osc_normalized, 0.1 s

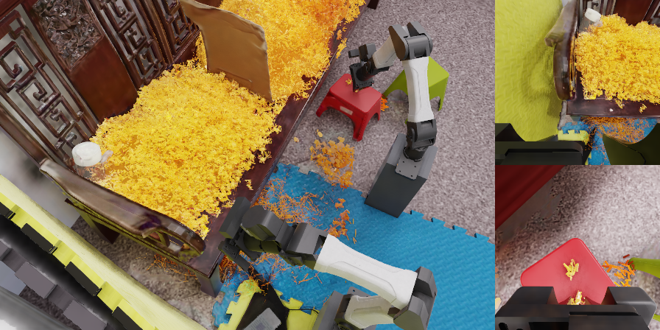R 283 -640 184, 32 -37 -87, -76 -65 0, 21. L 337 316 569, 75 2 -66, 2 -100 0, 73. Camera 149 631 1592, 23 -45 -86, -89 -46 0

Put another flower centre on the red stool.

[0.000, 0.000, 0.000, 0.000, 0.000, 0.000, -0.15, 0.000, 0.000, 0.000, 0.000, 0.000, 0.000, -0.98]
